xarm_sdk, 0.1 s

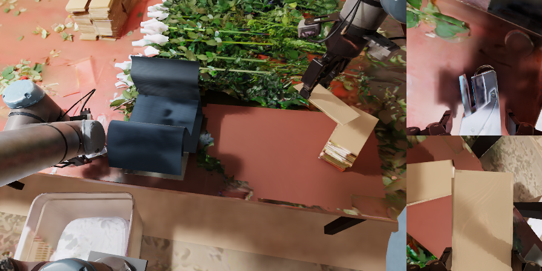R 497 -149 235, -25 24 -94, -67 65 35, 77. L 362 505 19, 0 0 -100, -94 -35 0, 71. Camera 71 2 757, 46 16 -87, 16 -98 -9
right.set_servo_cartesian([497.4, -149.5, 235.2, 159.8, 0.0, -134.2])
right.set_gripper_position(746)
left.set_servo_cartesian([362.3, 504.7, 18.9, -180.0, 0.0, -69.7])
left.set_gripper_position(691)

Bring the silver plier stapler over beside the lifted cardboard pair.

right.set_servo_cartesian([497.6, -149.7, 235.2, 159.7, 0.0, -134.3])
right.set_gripper_position(586)
left.set_servo_cartesian([361.3, 504.5, 13.9, -180.0, 0.1, -69.7])
left.set_gripper_position(695)
